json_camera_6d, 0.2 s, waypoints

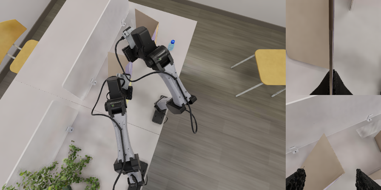R -70 -231 741, -52 -37 77, 75 -64 19, 59. L -93 -42 847, 12 -36 92, 99 15 -8, 2. Camera 1059, 0 -29 -96
{"right": {"position": [-0.070, -0.231, 0.741], "rotation": [-0.419, -0.673, -0.610, 0.745, -0.638, 0.192], "gripper": 0.059}, "left": {"position": [-0.093, -0.042, 0.847], "rotation": [0.109, -0.921, -0.374, 0.986, 0.148, -0.075], "gripper": 0.002}}

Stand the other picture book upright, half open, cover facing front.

{"right": {"position": [-0.070, -0.230, 0.741], "rotation": [-0.415, -0.669, -0.616, 0.743, -0.640, 0.195], "gripper": 0.058}, "left": {"position": [-0.088, -0.056, 0.891], "rotation": [0.125, -0.931, -0.344, 0.984, 0.161, -0.078], "gripper": 0.000}}
